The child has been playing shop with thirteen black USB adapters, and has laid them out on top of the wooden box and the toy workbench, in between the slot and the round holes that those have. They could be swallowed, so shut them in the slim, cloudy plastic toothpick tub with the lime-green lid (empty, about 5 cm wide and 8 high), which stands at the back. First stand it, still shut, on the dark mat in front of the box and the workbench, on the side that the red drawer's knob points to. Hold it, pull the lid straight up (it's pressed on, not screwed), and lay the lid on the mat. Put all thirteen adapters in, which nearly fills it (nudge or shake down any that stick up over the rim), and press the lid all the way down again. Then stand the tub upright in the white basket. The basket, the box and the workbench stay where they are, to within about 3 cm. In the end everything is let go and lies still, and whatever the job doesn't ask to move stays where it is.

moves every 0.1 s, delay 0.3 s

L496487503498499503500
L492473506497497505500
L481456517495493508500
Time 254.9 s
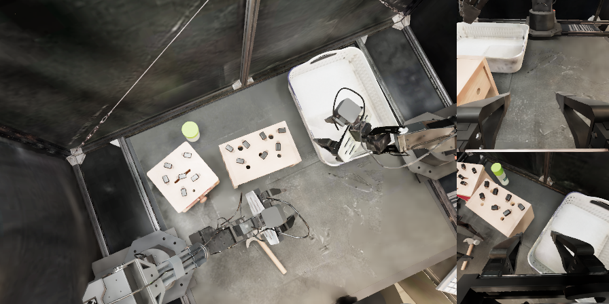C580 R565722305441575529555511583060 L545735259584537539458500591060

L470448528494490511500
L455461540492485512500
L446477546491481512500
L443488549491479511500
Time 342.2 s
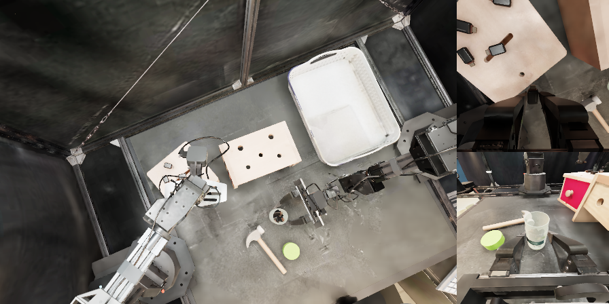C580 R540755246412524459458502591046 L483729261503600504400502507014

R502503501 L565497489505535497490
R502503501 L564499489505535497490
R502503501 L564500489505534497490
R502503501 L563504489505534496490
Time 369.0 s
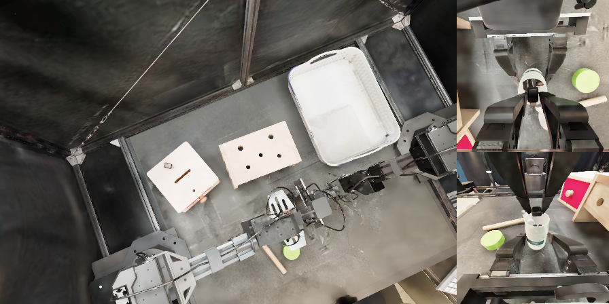C580 R540755246412524459458502591046 L540743248515599505462501593014

R502503501 L503499497
R502503501 L503499497
R502503501 L503498497
R502503501 L502499497
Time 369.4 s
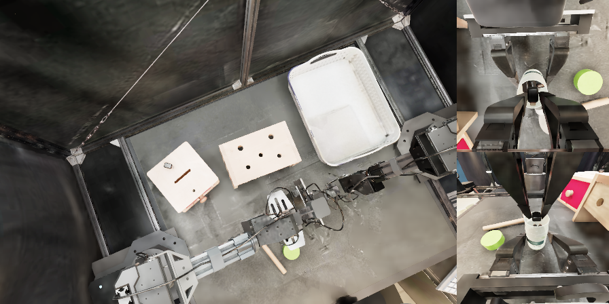C580 R540755246412524459458502591046 L540744248515599505462501593014

R502503501 L501499498
R502503501
R502503501
R502503501
R502503501 L501499500500500499514
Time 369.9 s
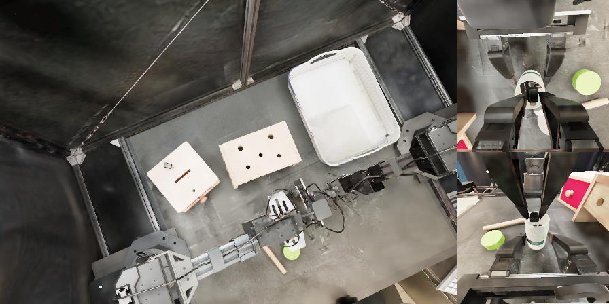C580 R540755246412524459458502591046 L540744248516599505463501593014

R502503501 L500499500500500499505
R502503501
R502503501
R502503501 L500498501
R502503501 L500498500
R502503501
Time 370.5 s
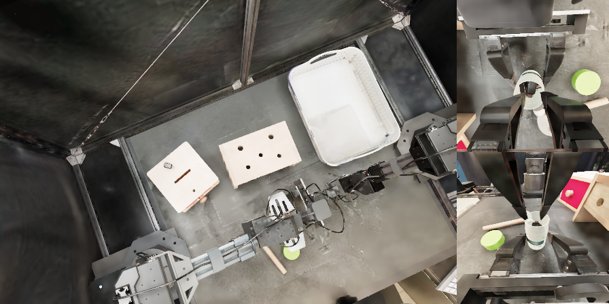C580 R540755246412524459458502591046 L541744248516599505463501593019

R502503501 L500483501
R502503501 L499468503
R502503501 L483456511500504500500
R502503501 L466453519501509501500
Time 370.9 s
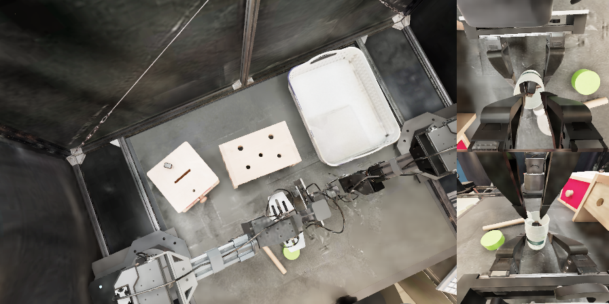C580 R540755246412524459458502591046 L540744247516599505463501593018

R502503501 L449458528501511502513
R501503502 L439466531500512504513
R502503501 L432481530499512505508
R502503501 L429491531499513505500
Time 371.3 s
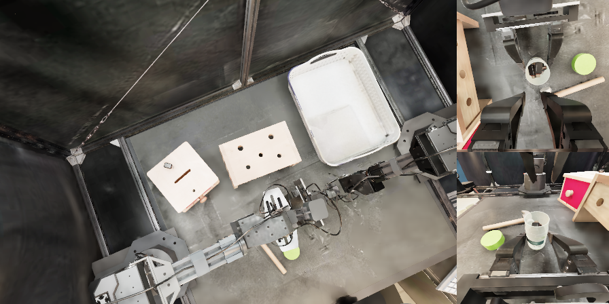C580 R540755246412524459458502591046 L532730250515599504473501596021

R502503501 L428499531499513505500
R502503501 L428502531499512505500
R502503501 L428504531498512505500
R502503501 L428504530498512505500
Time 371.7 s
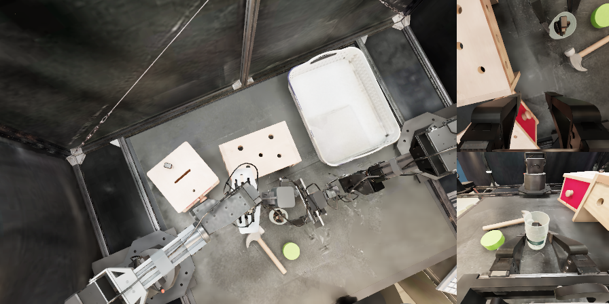C580 R540755246412524459458502591046 L510722262511599502492499600031

R502503501 L428504531499512504500
R502503501 L430502532499512504500
R502503501 L435504530499511504500
R502503501 L441507528499511504500
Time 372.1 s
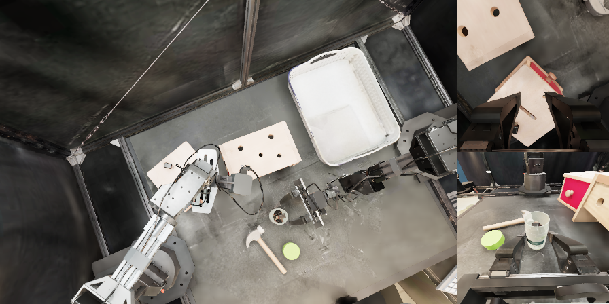C580 R540755246412524459458502591046 L485722273507600500511499599031

R502503501 L462520519498506503500
R502503501 L479531510
R502503501 L493535503
R502503501 L497534500497499500500
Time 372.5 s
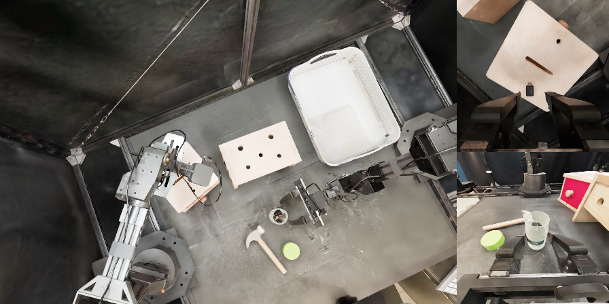C580 R540755246412524459458502591046 L463723282503600500527500596031

R502503501 L498526500497499500500
R502503501 L500520501
R502503501 L500514501497499500500
R502503501 L500511500497500500500
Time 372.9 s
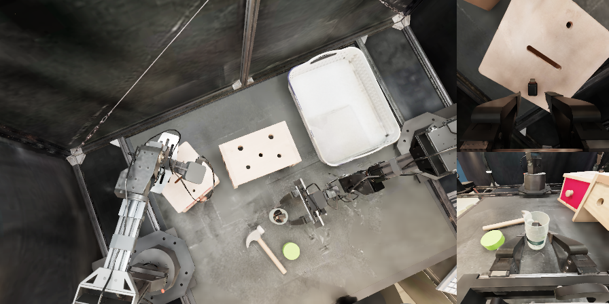C580 R540755246412524459458502591046 L460732283502600500528499596031

R502503501 L499508499497499500500
R502503501 L499508498497499500500
R502503501 L499507498497499500500
R502503501 L499507498497499500500
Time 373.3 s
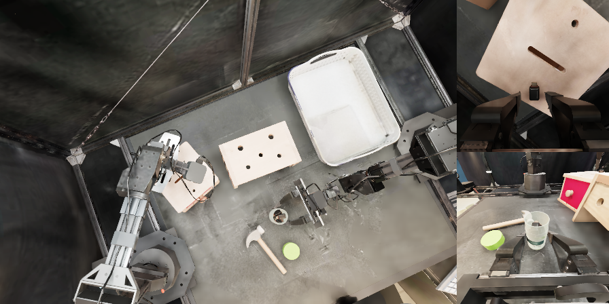C580 R540755246412524459458502591046 L460734284502600501528499596031

R502503501 L499505499
R502503501 L499503499
R502503501
R502503501
